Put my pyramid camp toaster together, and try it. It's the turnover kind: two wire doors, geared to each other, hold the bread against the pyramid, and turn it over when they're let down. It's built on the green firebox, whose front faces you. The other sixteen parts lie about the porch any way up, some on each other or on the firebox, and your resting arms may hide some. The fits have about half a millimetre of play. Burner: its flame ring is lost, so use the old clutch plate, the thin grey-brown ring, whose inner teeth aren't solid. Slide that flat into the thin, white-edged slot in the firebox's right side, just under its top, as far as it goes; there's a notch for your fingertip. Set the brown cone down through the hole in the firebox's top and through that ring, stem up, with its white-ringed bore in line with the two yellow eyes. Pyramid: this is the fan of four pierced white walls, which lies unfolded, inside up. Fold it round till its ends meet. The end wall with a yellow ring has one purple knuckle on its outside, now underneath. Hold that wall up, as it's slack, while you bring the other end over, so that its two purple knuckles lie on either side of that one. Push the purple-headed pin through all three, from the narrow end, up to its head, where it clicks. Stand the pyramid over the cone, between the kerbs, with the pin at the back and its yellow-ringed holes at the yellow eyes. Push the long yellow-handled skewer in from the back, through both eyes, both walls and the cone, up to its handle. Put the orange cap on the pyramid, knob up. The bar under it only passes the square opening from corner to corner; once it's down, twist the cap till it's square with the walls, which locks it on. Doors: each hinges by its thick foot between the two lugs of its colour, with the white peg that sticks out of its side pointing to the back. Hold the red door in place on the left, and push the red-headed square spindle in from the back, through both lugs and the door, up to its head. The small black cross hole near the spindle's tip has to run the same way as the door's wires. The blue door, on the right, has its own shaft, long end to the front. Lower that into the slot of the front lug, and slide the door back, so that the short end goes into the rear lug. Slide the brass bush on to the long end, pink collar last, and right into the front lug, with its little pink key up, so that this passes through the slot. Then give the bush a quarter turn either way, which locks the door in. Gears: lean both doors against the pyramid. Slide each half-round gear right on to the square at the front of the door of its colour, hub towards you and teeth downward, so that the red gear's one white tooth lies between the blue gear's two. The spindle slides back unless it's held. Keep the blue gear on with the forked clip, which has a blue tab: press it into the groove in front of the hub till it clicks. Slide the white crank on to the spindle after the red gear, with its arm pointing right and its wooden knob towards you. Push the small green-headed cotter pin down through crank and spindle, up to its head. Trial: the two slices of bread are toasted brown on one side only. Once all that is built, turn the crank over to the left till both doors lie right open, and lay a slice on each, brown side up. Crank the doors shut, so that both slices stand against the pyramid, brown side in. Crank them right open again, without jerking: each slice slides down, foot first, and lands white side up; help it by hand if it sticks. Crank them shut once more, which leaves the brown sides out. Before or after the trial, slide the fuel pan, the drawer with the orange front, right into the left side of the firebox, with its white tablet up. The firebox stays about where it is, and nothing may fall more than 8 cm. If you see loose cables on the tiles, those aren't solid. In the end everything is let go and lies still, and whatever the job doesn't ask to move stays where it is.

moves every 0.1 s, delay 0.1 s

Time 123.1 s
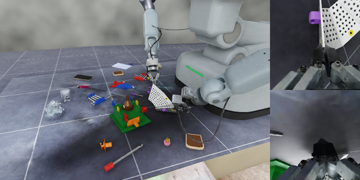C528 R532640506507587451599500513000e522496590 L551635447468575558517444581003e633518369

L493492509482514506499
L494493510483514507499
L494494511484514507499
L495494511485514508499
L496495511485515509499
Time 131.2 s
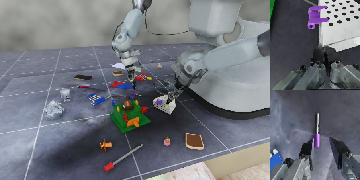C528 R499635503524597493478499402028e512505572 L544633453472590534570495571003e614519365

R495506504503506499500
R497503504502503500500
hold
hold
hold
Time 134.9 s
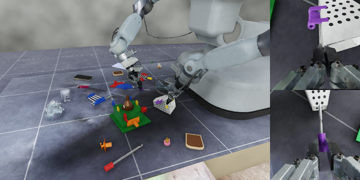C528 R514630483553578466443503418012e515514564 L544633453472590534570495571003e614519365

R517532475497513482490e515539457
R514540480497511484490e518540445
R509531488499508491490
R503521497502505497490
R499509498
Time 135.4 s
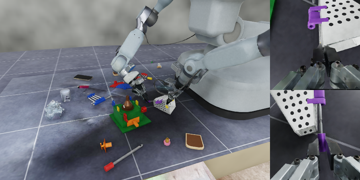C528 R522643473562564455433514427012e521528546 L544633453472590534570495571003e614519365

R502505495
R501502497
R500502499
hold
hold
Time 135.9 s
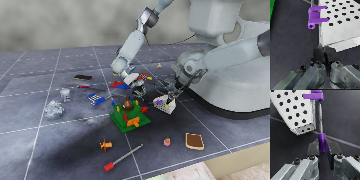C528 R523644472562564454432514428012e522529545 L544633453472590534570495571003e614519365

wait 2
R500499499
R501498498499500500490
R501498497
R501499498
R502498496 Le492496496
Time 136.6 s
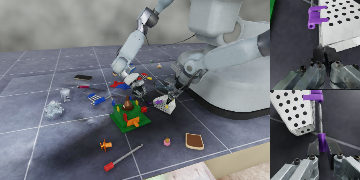C528 R523644471562563454432514428012e522529545 L544633453472590534570495571003e614519365

R504496495 Le490495496
R505496495 L499500498
R505496494 L498500498
R506495492 L498500498
R507494490 L497499499
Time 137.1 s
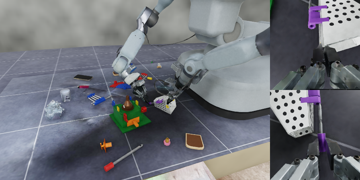C528 R524644471561564454432514428012e522529547 L545633453472590534570494571003e611518364

R507493489 L497499499e491496496
R508492487497499499490 L497499499e489495496
R510491485497499499490 L496499499
R511490484497499499490 L496499500
R500500500500500500490 L500500500500500500498
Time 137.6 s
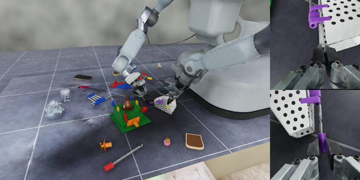C528 R524643471561565455432515429012e522528548 L546633453473590534570494571003e609517363

R500500500
R501499498
R501498498
R501498498
R503500498499499499490
R504503497497499497490
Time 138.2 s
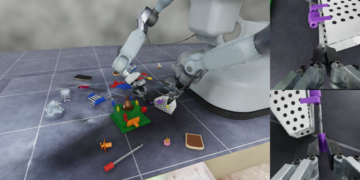C528 R524643471561565455432514428012e522528547 L546633453473590534570494571003e609517363

R502504499498499498490
R497504502
R495503505
R497501503
R498500500
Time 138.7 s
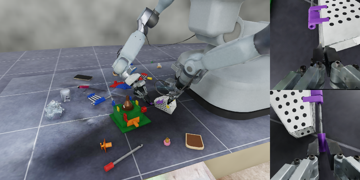C528 R525644471563563454433514427013e522530544 L546633453473590534570494571003e609517363

R498500500
R498500500
R498500501
R498500501
R498500501
R498500501
R498500501
R499500501
R499501501
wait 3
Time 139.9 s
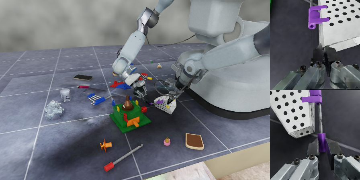C528 R525644471563563454433514428013e522529544 L546633453473590534570494571003e609517363

hold
R499499501 L498499499
R499498501501499501490 L495499499500500501499
R499498501 L496499500
hold
R502498498 Le492496497
R504498497 Le491495497
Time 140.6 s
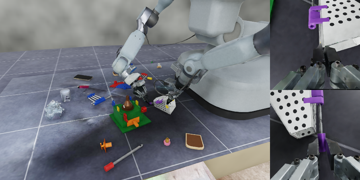C528 R524644471563564455433514427013e522529545 L544633453472590534570495572003e609516363

R506497496
R505497496
R506497496
R506498496
R506497496 L499499501e491496498
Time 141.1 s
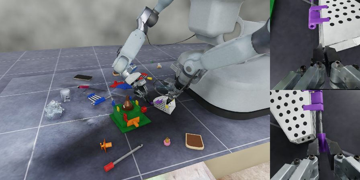C528 R526642468562564455433514427013e522528547 L544633453472590534570495571003e606515362

R506497496 Le490495497
R507497496
R507497496
R508497496
R508497495
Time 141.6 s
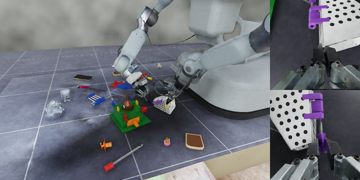C528 R528640466562564455433514427013e522528549 L544633453472590534570495571003e604514362

R508497496 Le492496498
R506498497 Le491496498
R506498497
R507498496
R508496495
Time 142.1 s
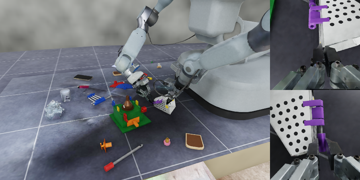C528 R529639465562564455433514427013e522528550 L544633453472590534570495571003e602513361

R508496494
R509496494
R509496494 Le491496498
R509496494 Le490495498
R507497496
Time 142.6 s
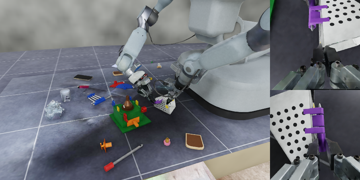C528 R531637463562565455433514428013e522528551 L544633453472590534570495571003e600513361

R506498496
R506498496e505504499
R506498496
R506498496
R506498496
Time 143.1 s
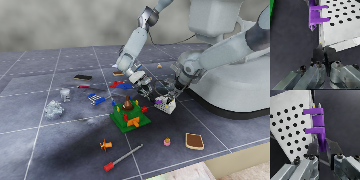C528 R531637463562565455433514428013e523528551 L544633453472590534570495571003e599512361

R506498496
R506498496
R505498497499499499514
R503498498
R503498498
R501501501500500500494
R501501501501500500492 L501501498
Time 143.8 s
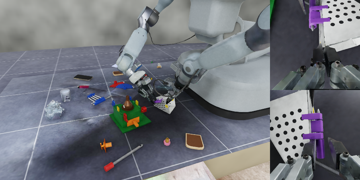C528 R532637462563564455433514427023e523528551 L544633454472590534570495571003e599512361

R501501501501500500493 L501501499
hold
hold
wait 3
R496503506
R491506510
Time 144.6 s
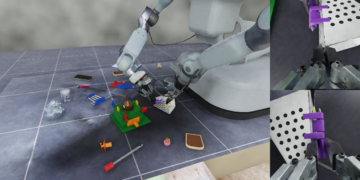C528 R532637462563564455433514427016e522528552 L544633453472590534570495571003e599512361

R482499517
R475489520499501500500
R471468514495506500500
R472452506491510499500 Le494496498
R477440498488511499500 L493490497504503503499e494487492
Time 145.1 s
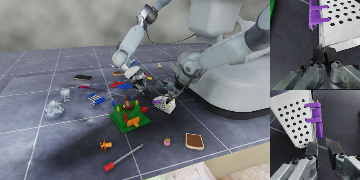C528 R520627470559561447428511431016e522523560 L544633453472590534570495572003e599510360

R480439495488512499500 L485480497508506505499
R481439495488512499500 L473464491512509509499
R481438495487511498500 L465452491516512512499
R481438495487511498500e516488531 L462449487517513513499
R479439496488512499500e518488529 L460450486517512514499
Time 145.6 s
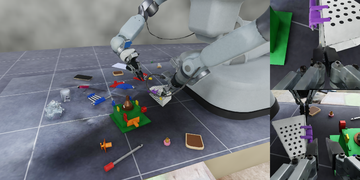C528 R509597468547545424415501447016e526514580 L532614451467573560583491556003e600500354

R480440496488512499500 L459450484517511515499e508489494
R480442497488511499500 L458450484517510515499e504496498
R484452498490509499500 L459452484517508515499
R487460498492508499500 L461453485516508515499
R493473498494505499500 L466461487513506514499
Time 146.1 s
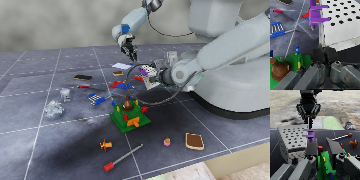C528 R500571467532529410407495465016e531508590 L514587446466540585593500537003e600496352

R496483499496503500500 L471468489511504512499
R498492499 L482480493507503507499
R499496499 L487487495504502504499e500511505
R499498499 L493493498e504509504
L496498500
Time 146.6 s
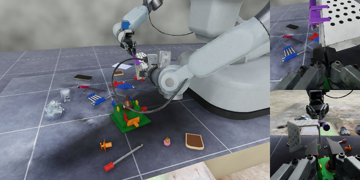C528 R499567467530526408406495467016e533506593 L505577442466525591594508533003e597499353

hold
L500499502
L500499502
L500499502
L500499502
L500498502
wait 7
R502501493500499501500
R504502488
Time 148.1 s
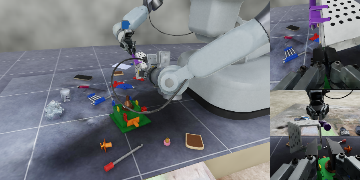C528 R499566466530526408406494467016e533507592 L505577442466525591594507533003e598500354

R504502486499498501500
R504502491
R503503493
R502503495
R503503493
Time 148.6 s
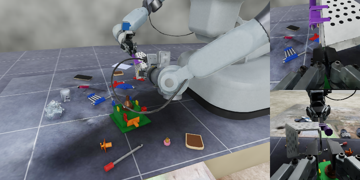C528 R501567461531525408406493466016e532509590 L505577442466525591594507533003e598500354

R502503495
R503502494
R502502494
R502502496500500501484
R502501498500500501484
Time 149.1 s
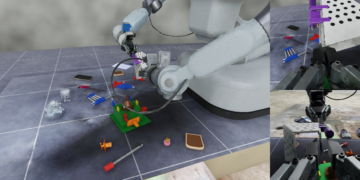C528 R501568458531525408406492466009e531510588 L505577442466525591594507533003e598500354

R502500500501499500492
hold
hold
hold
hold
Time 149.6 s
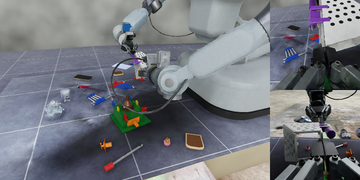C528 R501568458531526409406492466003e531510588 L505577442466525591594507533003e598500354

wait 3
L500501500500500500515
L500501500500500500515
L499500499500499500511
R499499499
R499499499
hold
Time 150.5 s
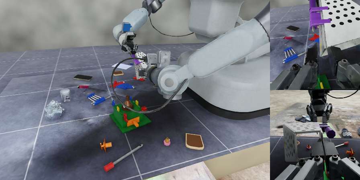C528 R502569458532526409407493465003e531510588 L505577442466525591594508533016e598500354

L498501499
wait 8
L503499493
L505497487
L509494475
L510491468
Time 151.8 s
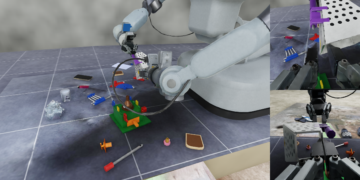C528 R501568458532526409406492465003e531510588 L508576438466524591594507533016e601498353

L510496455501493494500e528493494
L510500448504487488500e535493495
R497503495504501503498 L514506442506482484540
R494506490508501506498 L515508440507480482540
R490509480515501512498 L516509440509481482540
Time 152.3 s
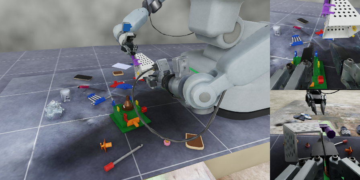C528 R500571456529533410406491466003e529510587 L513576412450525583582483554046e614493350

R486513473521501517498 L516509442510481484540
R486510467522500518498 L512509453508484487540e520495500
R487510466523499517498 L511507463506488490532e516497501
R486512467524498517498 L505502477504493495516
R486512467524498517498 L505502484502496497506
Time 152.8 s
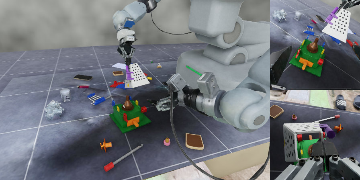C528 R492580443511574433411478461003e518509575 L519579391436526572561459568101e622490350

R487511471522498514498 L502500493
R489512475521497512498 L501500497
R489518486514499508498
R493523494506500504498e498508479
R495529504503501501498e507513493
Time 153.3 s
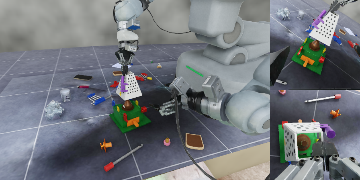C528 R487588432497590456417474451003e506510554 L519579390435526572559458569101e623489350

R499528503
R498522501
R497519502
R498513502
R498509502
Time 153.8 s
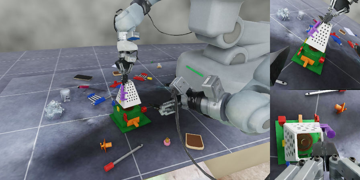C528 R488598432498590457416475451003e509514552 L519579390435526572559458569101e623489350

R497505502
R498503502
R498502502
R498502502
R498502502
R498502502
R498501501
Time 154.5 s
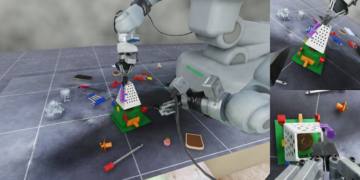C528 R487598432498590457416475451003e509514551 L519579390435526572559458569101e623489350

hold
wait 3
R500500500502499501498
R500501499504498502498
R500503498502498501498
R500506499
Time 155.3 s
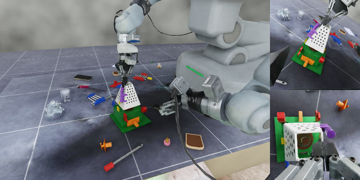C528 R487599432497591460418475449003e508514550 L519579390435526572559458569101e623489350

R499508501
R501508501
R501508500
R501508500
R501508500
